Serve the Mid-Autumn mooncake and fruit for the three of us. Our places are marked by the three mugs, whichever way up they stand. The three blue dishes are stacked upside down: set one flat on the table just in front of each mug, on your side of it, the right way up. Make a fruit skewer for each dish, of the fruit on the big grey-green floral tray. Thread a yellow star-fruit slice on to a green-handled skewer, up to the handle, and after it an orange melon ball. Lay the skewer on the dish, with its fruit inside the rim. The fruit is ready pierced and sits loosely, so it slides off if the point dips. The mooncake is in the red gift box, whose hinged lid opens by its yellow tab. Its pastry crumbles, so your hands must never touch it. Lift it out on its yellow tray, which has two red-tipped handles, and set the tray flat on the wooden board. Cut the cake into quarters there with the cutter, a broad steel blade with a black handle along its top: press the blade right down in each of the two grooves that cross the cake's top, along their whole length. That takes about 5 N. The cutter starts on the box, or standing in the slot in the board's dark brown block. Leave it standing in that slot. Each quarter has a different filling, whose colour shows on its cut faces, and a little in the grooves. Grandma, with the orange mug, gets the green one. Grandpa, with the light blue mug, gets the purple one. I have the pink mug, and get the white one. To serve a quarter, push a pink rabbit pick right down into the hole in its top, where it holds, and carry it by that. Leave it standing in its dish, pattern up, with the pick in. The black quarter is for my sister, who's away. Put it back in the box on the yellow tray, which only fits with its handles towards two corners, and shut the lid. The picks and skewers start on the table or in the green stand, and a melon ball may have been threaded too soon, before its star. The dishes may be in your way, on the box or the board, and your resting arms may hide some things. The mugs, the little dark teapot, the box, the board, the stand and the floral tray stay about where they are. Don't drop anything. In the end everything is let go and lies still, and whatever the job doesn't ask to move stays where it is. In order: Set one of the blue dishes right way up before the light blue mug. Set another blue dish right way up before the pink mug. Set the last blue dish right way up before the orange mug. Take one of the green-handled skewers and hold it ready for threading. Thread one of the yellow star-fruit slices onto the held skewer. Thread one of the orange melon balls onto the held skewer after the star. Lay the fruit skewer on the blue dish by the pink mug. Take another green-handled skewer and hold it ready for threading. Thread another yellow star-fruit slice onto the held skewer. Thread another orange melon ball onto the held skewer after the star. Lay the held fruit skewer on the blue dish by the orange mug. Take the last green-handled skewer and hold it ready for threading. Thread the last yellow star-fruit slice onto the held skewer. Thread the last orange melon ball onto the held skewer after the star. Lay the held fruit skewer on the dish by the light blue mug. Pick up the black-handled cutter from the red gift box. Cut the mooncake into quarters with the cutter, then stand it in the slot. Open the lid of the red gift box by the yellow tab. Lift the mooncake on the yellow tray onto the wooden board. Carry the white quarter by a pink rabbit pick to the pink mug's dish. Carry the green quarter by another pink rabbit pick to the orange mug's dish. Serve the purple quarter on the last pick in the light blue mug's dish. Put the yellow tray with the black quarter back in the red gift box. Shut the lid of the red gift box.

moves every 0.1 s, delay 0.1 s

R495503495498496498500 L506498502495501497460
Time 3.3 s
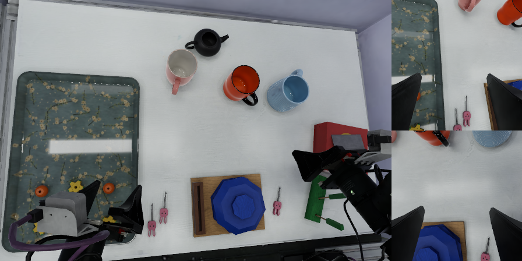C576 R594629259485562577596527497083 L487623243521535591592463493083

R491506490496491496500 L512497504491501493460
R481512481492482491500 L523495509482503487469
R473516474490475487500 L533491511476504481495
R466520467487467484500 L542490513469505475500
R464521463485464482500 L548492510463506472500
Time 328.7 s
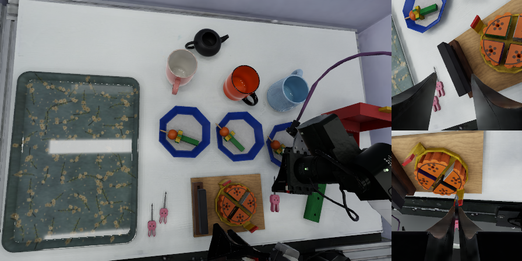C576 R579643237485599492599514490003 L547637217515546588579548461043

R497498487494501502497 L530480497530522527500
R496498490495501502497 L531486495528521530500
R495498491496501502497 L532490493526521532500
R496498492496500502497 L532491492526521532500
R497499494497500501497 L533490491525522532500
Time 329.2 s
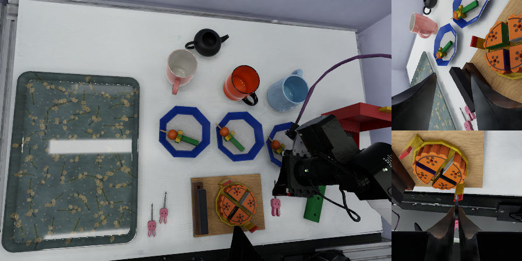C576 R578642235484598488598514490003 L557637215529529591538584461043

R498499496 L534490490524522531500
L535489488524522531500
L536490495520521527500
L537493502517519523500
L533494512511514514500
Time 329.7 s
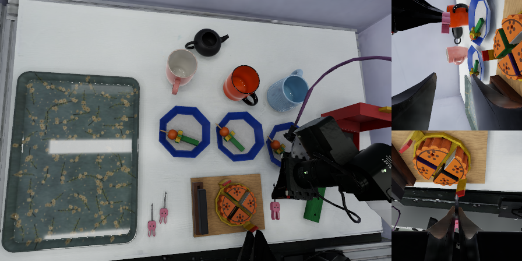C576 R578642233484598486598515489003 L568639212542522588490597480043

L529495518507509506500
L520493516504505500500
L516489508502504496500
L513486500500503493500
L511486499500503493500
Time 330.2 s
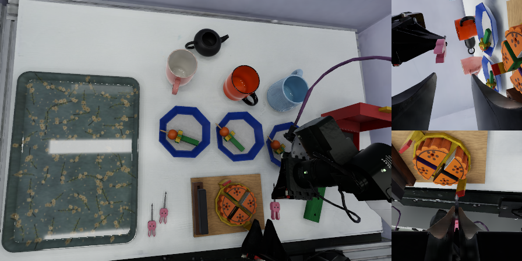C576 R578642233484598486598515489003 L573641218545522586478597487043

L510487498499502493500
L510487498499502493500
L508488498499501493500
L506490499500501494500
L503494500500500496500
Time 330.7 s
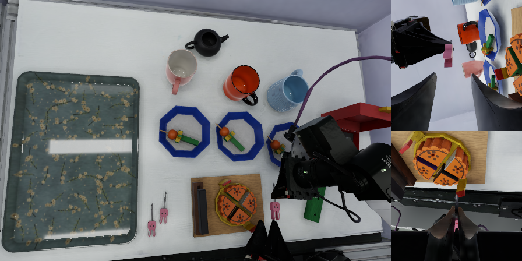C576 R578642233484598486598515489003 L575639218547520586482597487043

L501497500
hold
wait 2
L504501507
L508502513
L512503517
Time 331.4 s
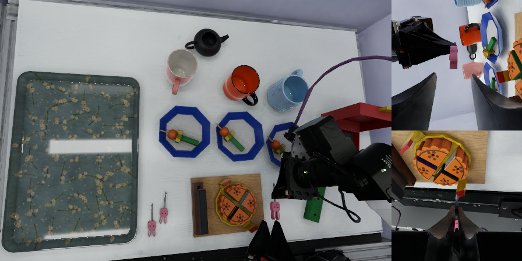C576 R578642233484598486598515489003 L576637218548519585485598487043

L512507520
L511510518
L511509516
L508507510
L505506506
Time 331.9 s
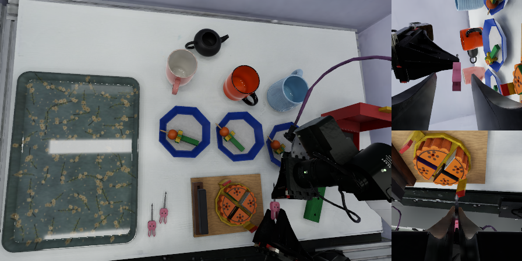C576 R578642233484598486598515489004 L580638225548519586485598486043

L502505502
L502505502
L501505502
L501505502
L500505502
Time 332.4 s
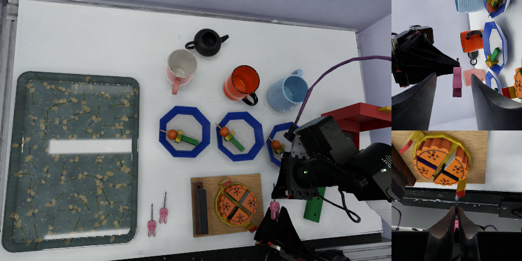C576 R578642233484598486598515489004 L581639225548519585485598487043

L500503501
hold
hold
hold
L500500500499500500460
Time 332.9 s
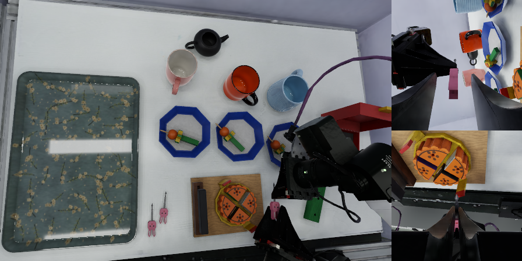C576 R578642233484598486598515489004 L581640226548520585484598487043

L500500500499500500460
L500500500499500500470
L499500500500500500492
L499500500500500500492
L499500500500500500492
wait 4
R500500500500500500521
R500501500500500500521
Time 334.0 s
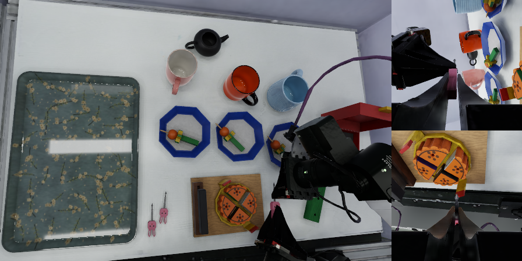C576 R578642233484598486598515489005 L581640226548520585484598486010

R500501500500500500518
R500500500
R501500500
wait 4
R503491501
R505481503
R522472505505501498500
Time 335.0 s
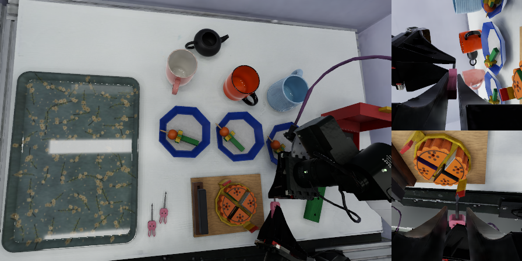C576 R578640234483598487598515489023 L581640226548520585484598486010

R540468505508501495500
R566473504513503492500 L494498492498499500492
R583472504520503490500 L489496484496499499492
R591474503525502488500 L488497484489496498492
R592479504526500487500 L488496487483492495492
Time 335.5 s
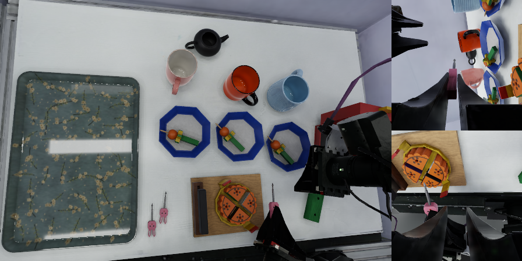C576 R598631237489599503598511485023 L579640224548522585484597483010

R585485508524499486500 L492499493476489494492
R578489512522498486500 L494500498472487493492
R562491512518497488500 L493505501466485493492
R549492511516496490500 L490509502462484493492
R530493508512496493500 L488513503457482493492
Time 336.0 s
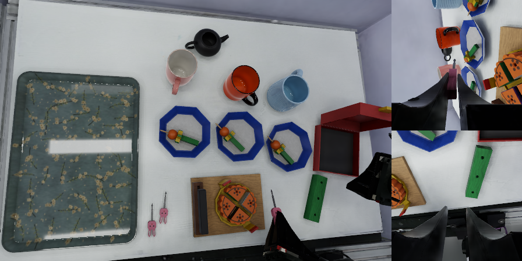C576 R625627240502597526599503483023 L580635224542542580501588453010

R516495506508496495500 L487520501454482494492
R508496505506497497500 L487528497452483496492
R505497504505499498500 L487532494450484497492
R505497502504500498500 L488531490449484497492
R505497502504500498500 L490526488449484495492
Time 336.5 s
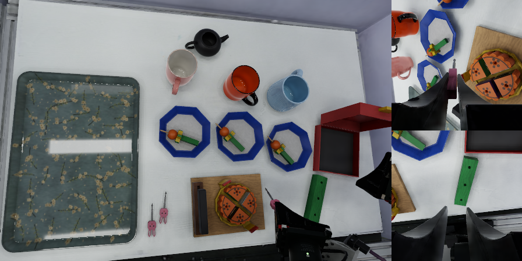C576 R628627241503595530599501487023 L578636229536573558526552419010

R504497501503500499500 L492523486451485495492
R503497501 L493523484453487495492
R502499500 L495529482463491497492
L498535481472494499492
L500529481482497501492
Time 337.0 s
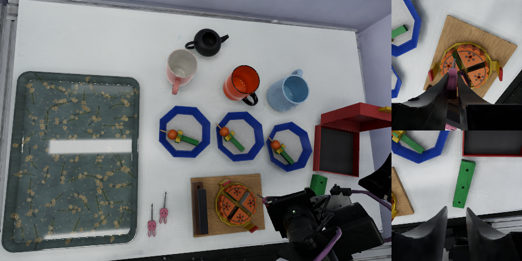C576 R629626242504594533599500487023 L576641231538588528545509411010

L501524483488499502492
L502517488492500502492
L502513491495500502492
L502512493496500502492
L501512493496500502492
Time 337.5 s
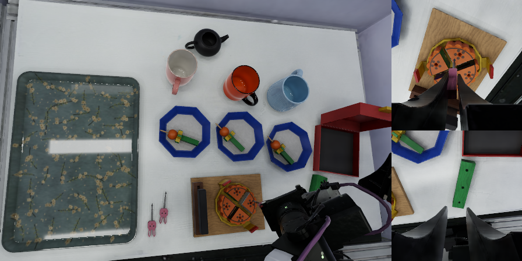C576 R629626242504594533599500487023 L576644228538590522546502411010

L501511494497500502492
L500508495498500502492
L501504497
L501500498
hold
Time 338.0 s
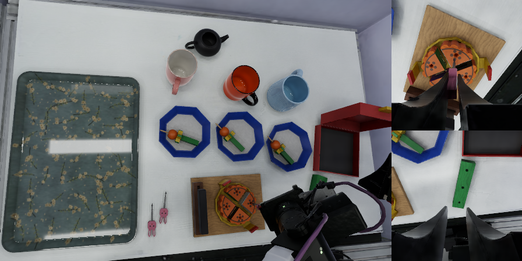C576 R630626242504594533599500487023 L576648227536591519546500411010

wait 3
L499502500499500500492
L498506500498500499492
L498509500
L498511501
L501505502
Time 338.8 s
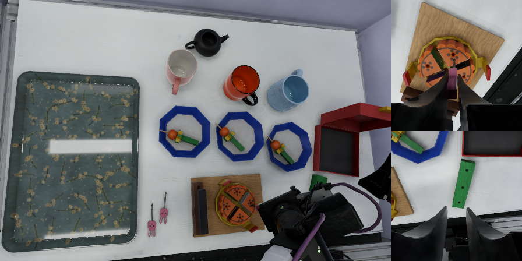C576 R630626242504594533599500487023 L575650226535592517546499411010

L502501503
L502501503
L502501504
L502501504
L502501503
L502501503
L502501503
L502499505
L503496507
L503499506
L504501505
L504501505
L504501505
L504501505
L504501505
L504501505
L502501504
L499501503
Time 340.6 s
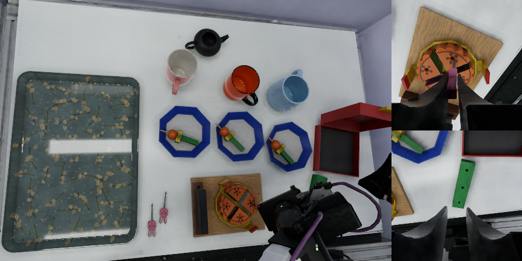C576 R630626242504594533599500487023 L577650227538591517546498411010

L497501501
L497501500
L497501500
L497501500
L497501500
L497501500
L497501500
L497501500
L497501499
L498500499
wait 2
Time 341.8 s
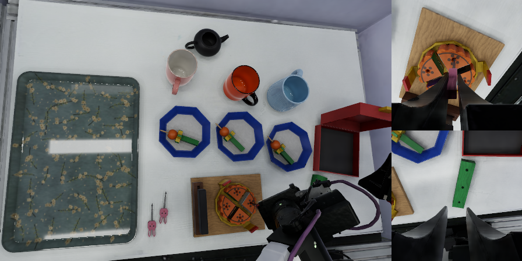C576 R630626241504594533599500487023 L576651227538591517546497411010

hold
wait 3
L500497500
L498494500
L498497500
L499499500
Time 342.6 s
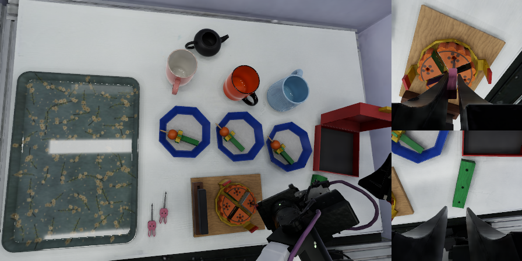C576 R630626241504594533599500487023 L576651227537591517546498411010

hold
hold
L500497501
L501497501
L501497501
